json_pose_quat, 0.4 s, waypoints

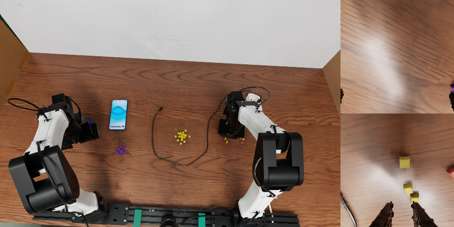R 328 -230 38, 0 -2 -100, -16 -99 2, 16. L 250 355 87, -1 -1 -100, 39 -92 0, 94. Camera -13 16 884, 46 0 -89, 5 -100 2
{"right": {"position": [0.328, -0.230, 0.038], "rotation": [0.008, 0.997, -0.080, 0.000], "gripper": 0.016}, "left": {"position": [0.250, 0.355, 0.087], "rotation": [0.003, 0.980, 0.197, -0.006], "gripper": 0.094}}

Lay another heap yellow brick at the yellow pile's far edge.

{"right": {"position": [0.330, -0.237, 0.033], "rotation": [-0.001, 1.000, -0.009, 0.003]}, "left": {"position": [0.251, 0.355, 0.086], "rotation": [0.004, 0.980, 0.196, -0.007], "gripper": 0.095}}
